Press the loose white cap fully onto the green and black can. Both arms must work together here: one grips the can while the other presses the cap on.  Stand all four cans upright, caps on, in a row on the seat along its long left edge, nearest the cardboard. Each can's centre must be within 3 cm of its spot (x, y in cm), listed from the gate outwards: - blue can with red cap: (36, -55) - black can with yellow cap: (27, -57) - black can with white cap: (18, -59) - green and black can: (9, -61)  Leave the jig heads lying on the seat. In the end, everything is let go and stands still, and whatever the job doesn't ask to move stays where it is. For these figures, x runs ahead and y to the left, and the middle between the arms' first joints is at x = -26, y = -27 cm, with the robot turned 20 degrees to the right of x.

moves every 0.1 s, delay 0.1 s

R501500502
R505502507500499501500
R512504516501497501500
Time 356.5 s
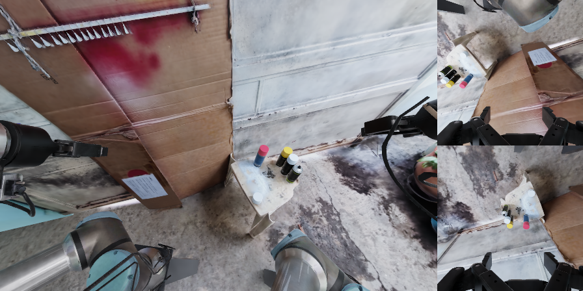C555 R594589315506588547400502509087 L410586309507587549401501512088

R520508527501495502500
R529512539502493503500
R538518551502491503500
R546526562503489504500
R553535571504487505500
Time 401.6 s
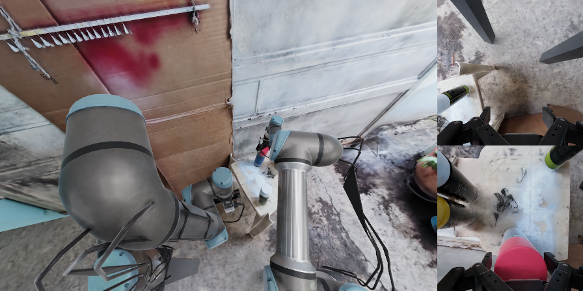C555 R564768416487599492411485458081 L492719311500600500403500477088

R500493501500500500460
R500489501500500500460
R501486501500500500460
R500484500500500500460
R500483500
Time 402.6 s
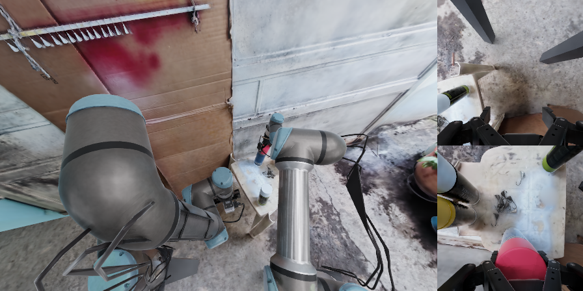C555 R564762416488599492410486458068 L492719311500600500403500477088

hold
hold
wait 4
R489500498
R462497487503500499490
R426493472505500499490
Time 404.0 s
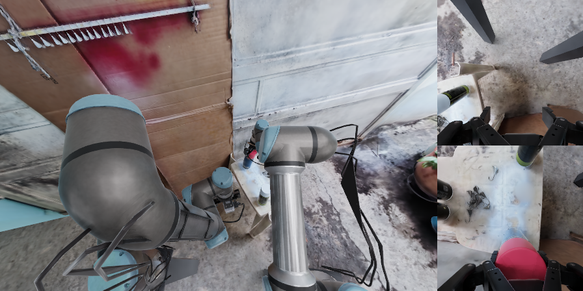C555 R537758404489599499410489457068 L492719311500600500403500477088

R474495483
R486497490
R493498495
R497499498
R498499499
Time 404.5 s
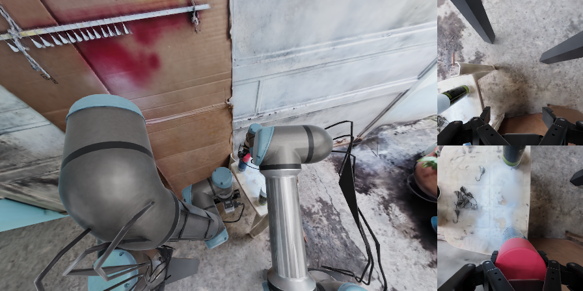C555 R528757399488599501410490457068 L492719311500600500403500477088

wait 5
R501502500
R501505500
R501507500
R501508500
R501510499
R501509499
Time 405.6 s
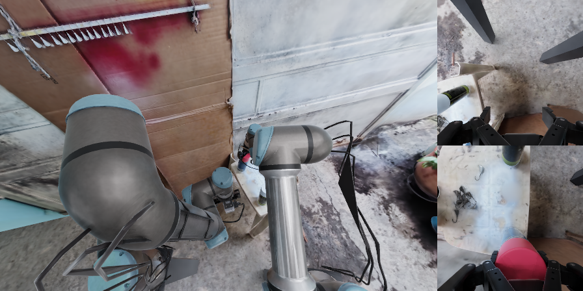C555 R528757399488599501410490457068 L492719311500600500403500477088

R501509499
R501508499
R501508500
R501508500
R501507500
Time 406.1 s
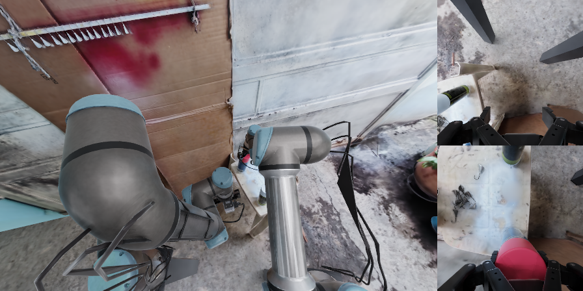C555 R528759399488599501410490457068 L492719311500600500403500477088

R501507499
R501506499
R501506499
R501506499
R501507499
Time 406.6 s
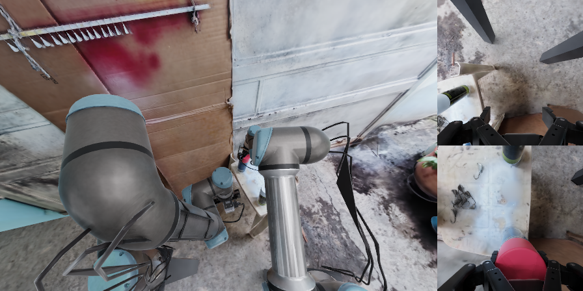C555 R528760399488599501410490457068 L492719311500600500403500477088

R501507499
R501507499
R501507500
R501506500
R501505500
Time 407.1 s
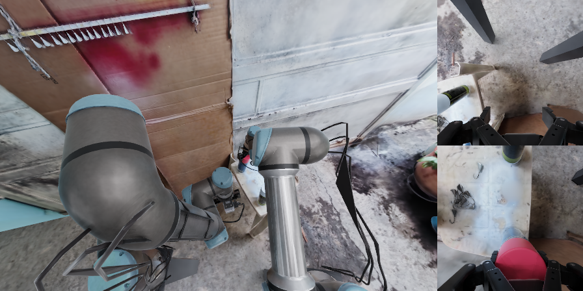C555 R528761399488599501410490457068 L492719311500600500403500477088

R501504499
R501503499
R501503499
R501502499
hold
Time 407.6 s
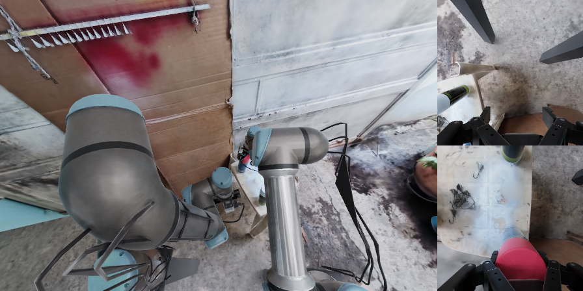C555 R528762399488599501410490457068 L492719311500600500403500477088

hold
hold
hold
R499499500500500500520
R499499500500500500520
R499499500500500500520
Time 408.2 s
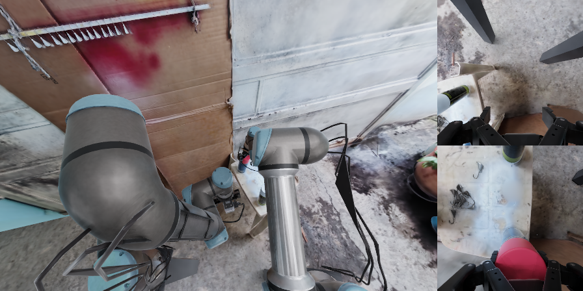C555 R528762399488599501410490457068 L492719311500600500403500477088

R499499500500500500520
R500493500500500500518
R501488500
R501482500
R502479500
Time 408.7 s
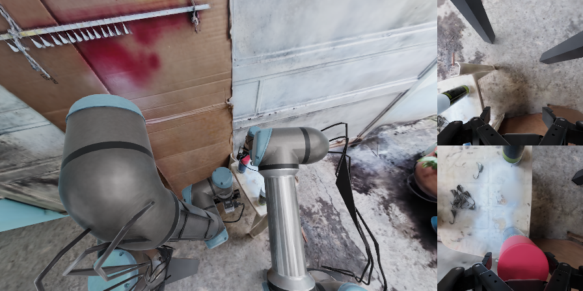C555 R528761398488599501410490457087 L492719311500600500403500477088

R503478500
R503477500
R504477500
R503476500
R503476500
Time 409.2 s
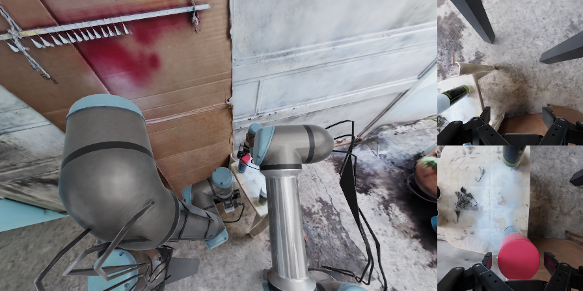C555 R529755398488599501410490457087 L492719311500600500403500477088

R503476500
R503482500
R502488500
R502493500
R502496500
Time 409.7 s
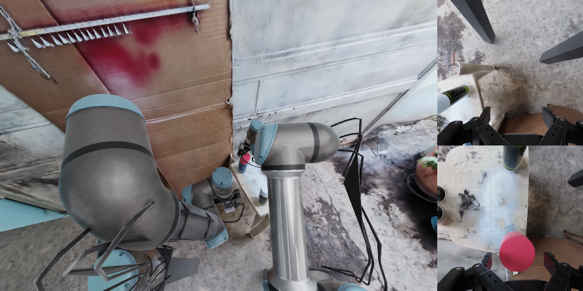C555 R529749398488599501410490457087 L492719311500600500403500477088

R501498500
hold
hold
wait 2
R522505510
R578513532499500498500
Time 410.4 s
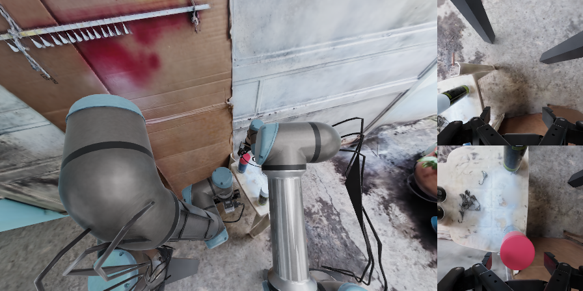C555 R530748398488599501410490457087 L492719311500600500403500477088

R652525552498500497500
R642524546498500497500
R614519534
R649523529498500498500
R615518519
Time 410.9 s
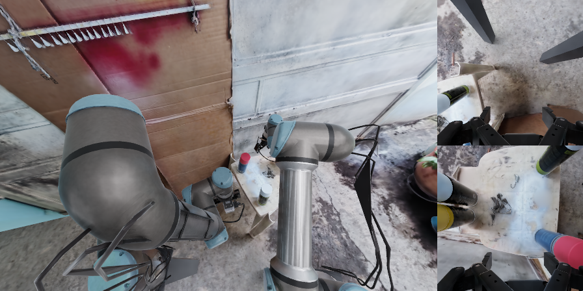C555 R562753410491600500410492457087 L492719311500600500403500477088

R653523515497500499500
R619518508
R612517503
R577513499
R549509498
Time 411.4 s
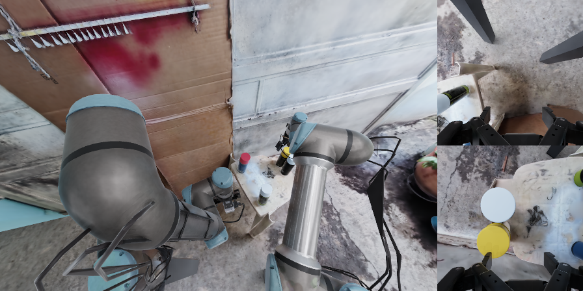C555 R600758415492600498410492457087 L492719311500600500403500477088

R527506498
R513504499
R506503499
R502502499
hold
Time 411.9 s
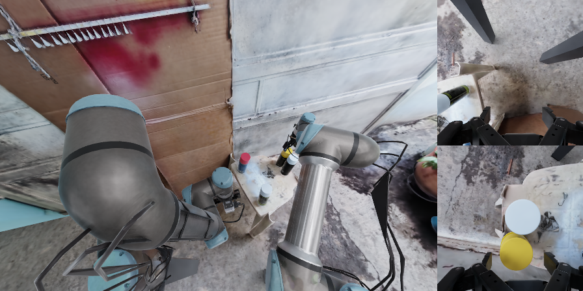C555 R609760415492600497410492457087 L492719311500600500403500477088

R498501500
R497500500
R498500500
R498500500
R498500500
R498500500
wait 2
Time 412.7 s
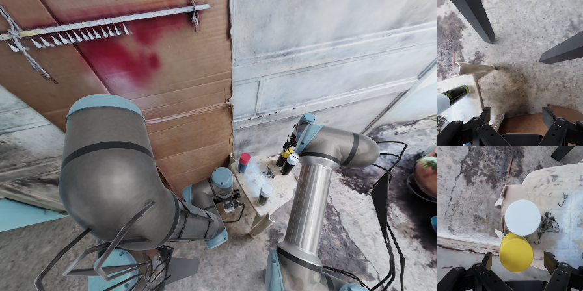C555 R609760414492600497410491457087 L492719311500600500403500477088

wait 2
R501499501
R501504501
R500509501500500499500
R500509501
R500514500
R499515500
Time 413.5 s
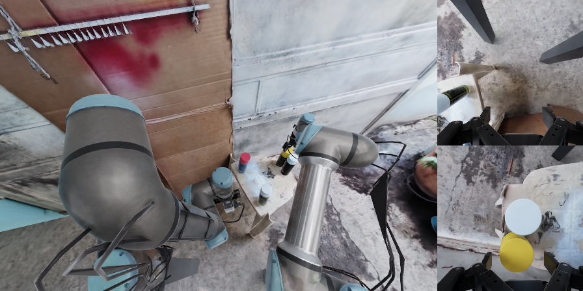C555 R609761415492600497410492457087 L492719311500600500403500477088

R499515500
R499516500
R499515499
R499515499
R499513499
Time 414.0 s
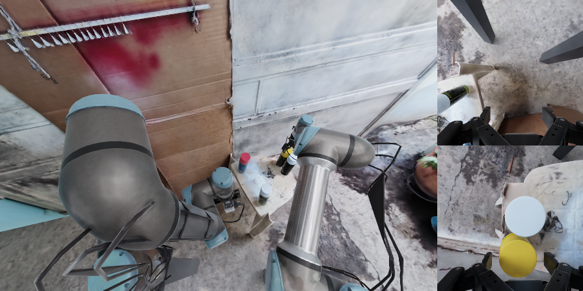C555 R609765415493600497410492457087 L492719311500600500403500477088

R499512499
R499512499
R499511499
R499510499
R499509499
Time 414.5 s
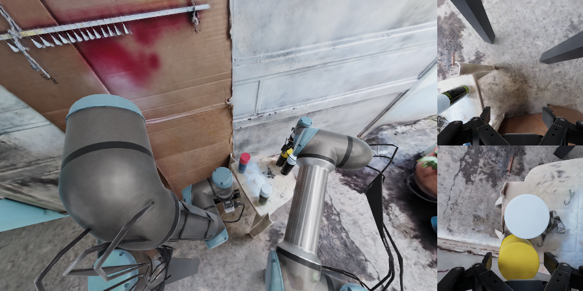C555 R609768415493600497410492457087 L492719311500600500403500477088

R499509499
R499508499
R499507499
R500507499
R500506499
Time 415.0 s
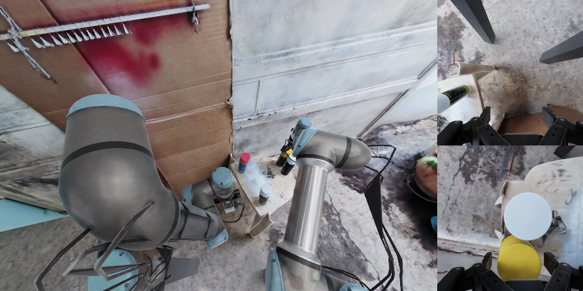C555 R609770415493600497410492457087 L492719311500600500403500477088

R500506499
R500505500
R500505500
R500505500
R499505500
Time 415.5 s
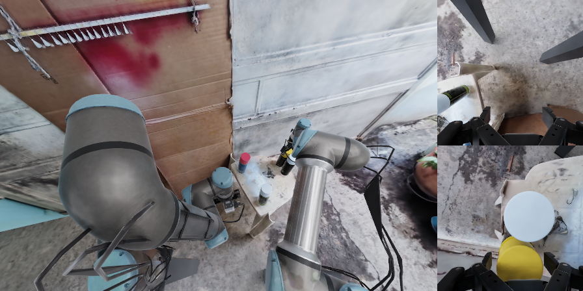C555 R608772415493600497410492457087 L492719311500600500403500477088

R499505499
R499505499
R500504499
R500503500
R500502500
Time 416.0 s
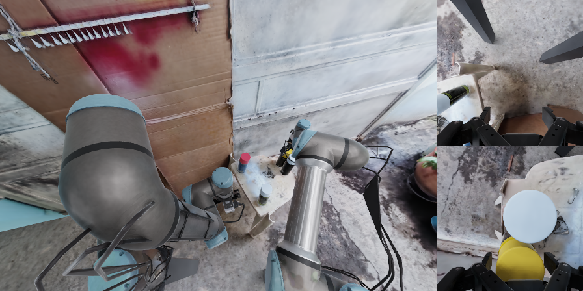C555 R608773415493600497410492457087 L492719311500600500403500477088

hold
hold
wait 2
R500500499500500499460
R500500499500500499460
R500499500500500499460
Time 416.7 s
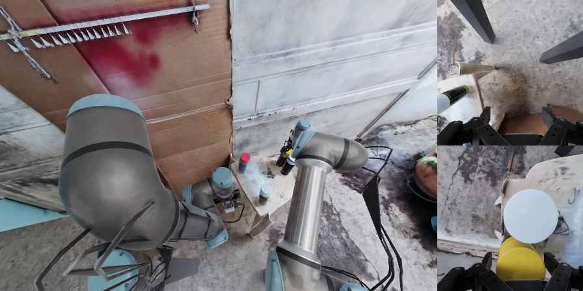C555 R608773415493600497410492457087 L492719311500600500403500477088

hold
R500494500500500500460
R500490500500500500460
R500487500500500500460
R500483501500500500460
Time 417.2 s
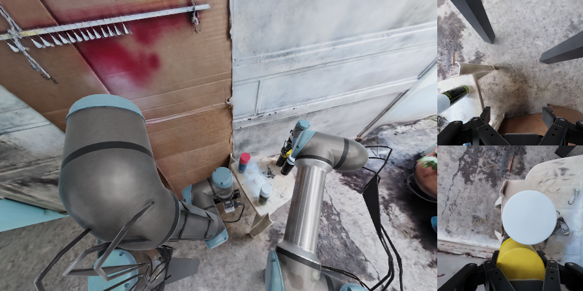C555 R608773414493600497410493457065 L492719311500600500403500477088

R501481502
R501481502
R501484502
R501488502
R501492502
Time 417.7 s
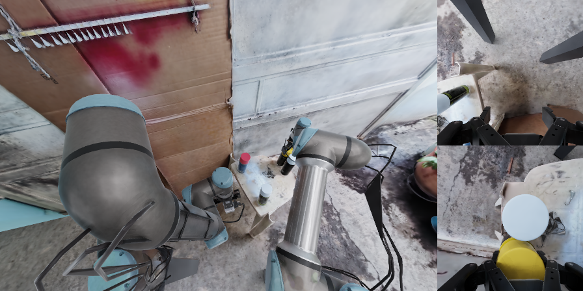C555 R608769414493600497410493457065 L492719311500600500403500477088

R501495502
R500496502
R500497501
R500498501
hold
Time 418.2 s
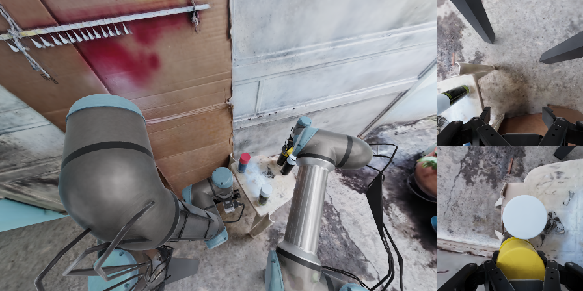C555 R608767414494600497410493457065 L492719311500600500403500477088

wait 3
R491500498
R467498493
R432494484
R395489470
R363484453
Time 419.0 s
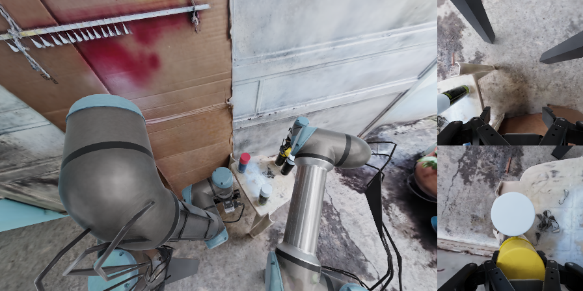C555 R601767413493600497410493457065 L492719311500600500403500477088

R386487458
R375484443
R411488455
R401485442499500500490
R399483432
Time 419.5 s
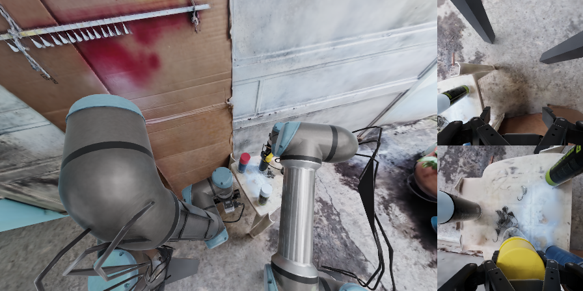C555 R563762398493600497410493457065 L492719311500600500403500477088

R401482427
R418484435
R444488453
R467493471
R483496484
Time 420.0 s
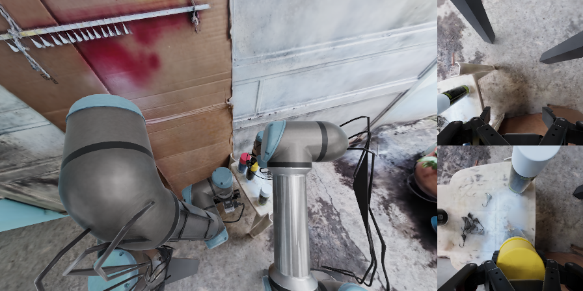C555 R539758380493600496410492457065 L492719311500600500403500477088

R492498493
R497499497
hold
hold
hold
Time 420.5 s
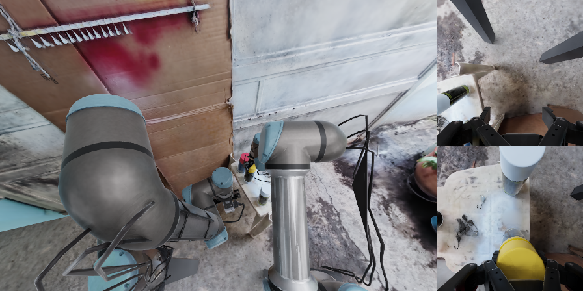C555 R537757378493600496410492457065 L492719311500600500403500477088

hold
R500503500
R500506500
R500509500
R500510500
R500511499
R500511499
R500510499
R500510499
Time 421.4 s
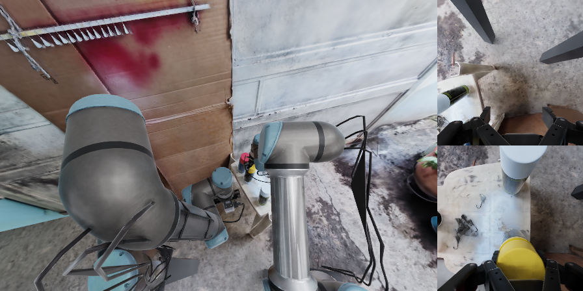C555 R537759378493600496410493457065 L492719311500600500403500477088

R500509500
R500508500
R500507500
R500507499
R500507499
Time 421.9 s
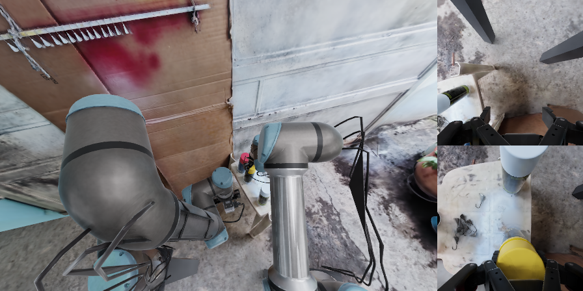C555 R537761378493600496410493457065 L492719311500600500403500477088

R500507499
R500506499
R500506499
R500506499
R500506499
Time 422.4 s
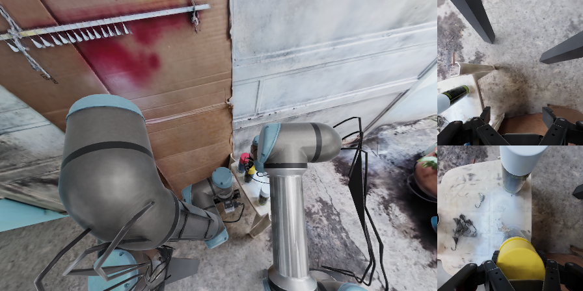C555 R537762378493600496410493457065 L492719311500600500403500477088

R500507499
R500507499
R500507499
R500506499
R500504499
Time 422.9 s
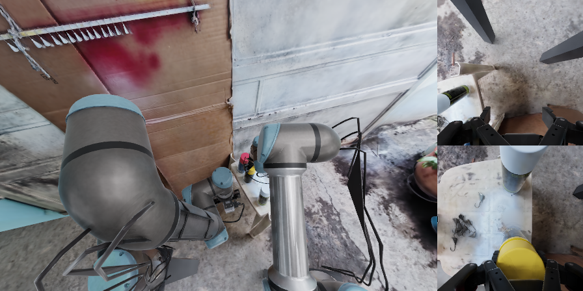C555 R537764378493600496410493457065 L492719311500600500403500477088

R501503499
R501503499
R501502499
R500502500
hold
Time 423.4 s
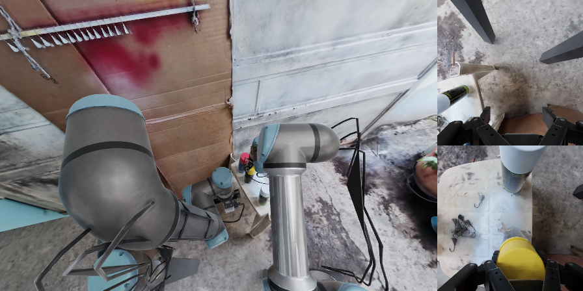C555 R537765378493600496410492457065 L492719311500600500403500477088

hold
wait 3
R500499499499500500523
R500499499499500500523
R500499499500500500523
R500499499500500500523
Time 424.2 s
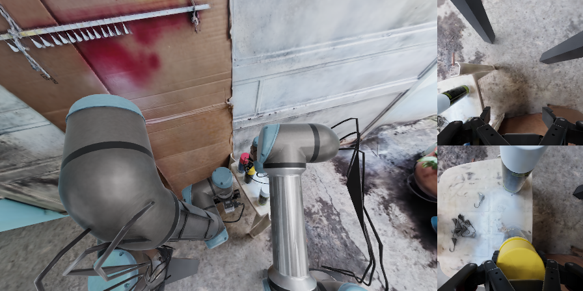C555 R537765378493600496410492457066 L492719311500600500403500477088

R501493500500500500520
R501487502500500500505
R502482503
R502479502
R502478502
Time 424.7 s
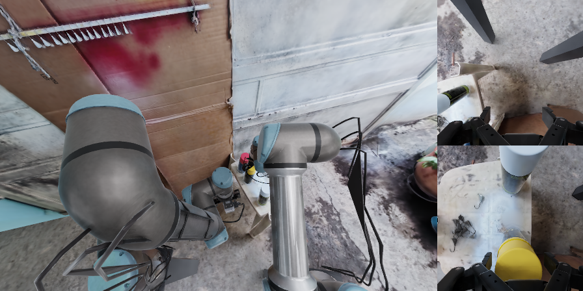C555 R537763378493600495410492457087 L492719311500600500403500477088

R502477502
R502477502
R502477502
R502477502
R502477502
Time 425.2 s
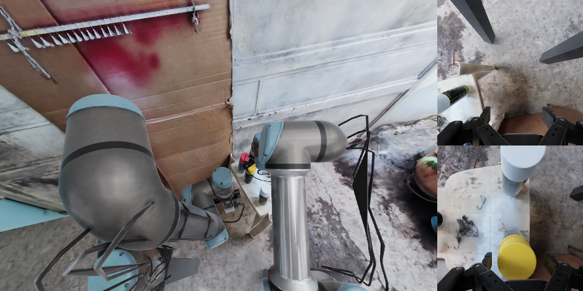C555 R537756378493600495410492457087 L492719311500600500403500477088

R502482502
R502487502
R501492502
R501496501
R501498501
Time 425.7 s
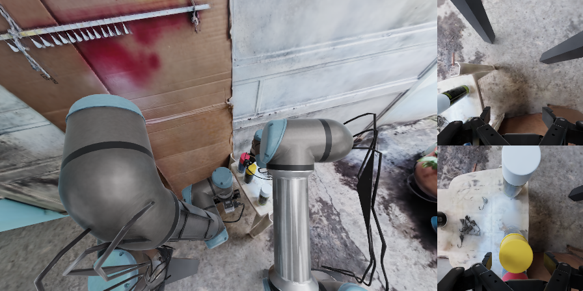C555 R538751379493600495410492457087 L492719311500600500403500477088

hold
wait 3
R515503508
R555508527
R612514548
R605513543
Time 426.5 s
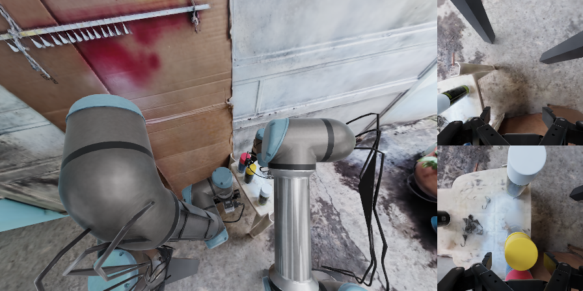C555 R542751381493600496410492457087 L492719311500600500403500477088

R650517549499500501500
R618513535
R652515532
R617512521
R633513515499500502500
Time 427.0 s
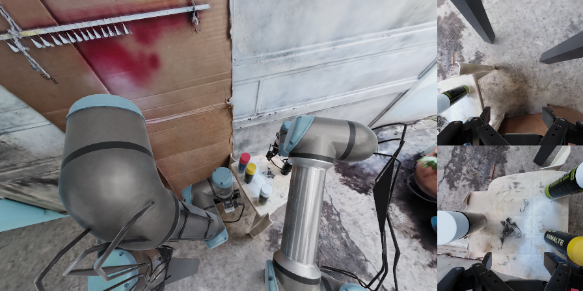C555 R581755395493600495410492457087 L492719311500600500403500477088

R617511507
R588509503
R558506500
R532504499
R515503499
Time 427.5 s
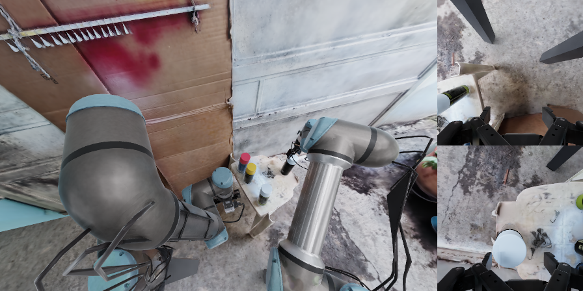C555 R612758398492600495410490457087 L492719311500600500403500477088

R505502499
R499502500
R495501500
R494500500
R494499500
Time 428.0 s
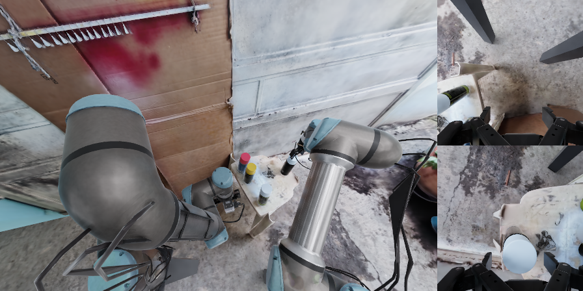C555 R616759398491599494410490457087 L492719311500600500403500477088

R494499500
R496499501
R498498501
R500498502
R501498501
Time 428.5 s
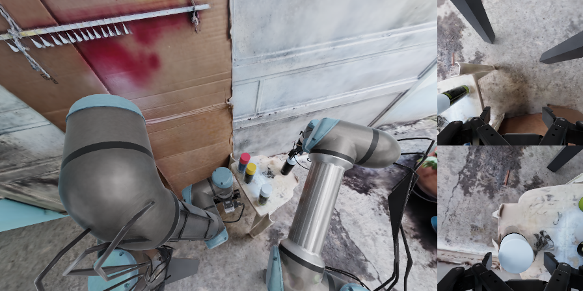C555 R614759397491599494410489457087 L492719311500600500403500477088

R502499501
R502499500
hold
hold
hold
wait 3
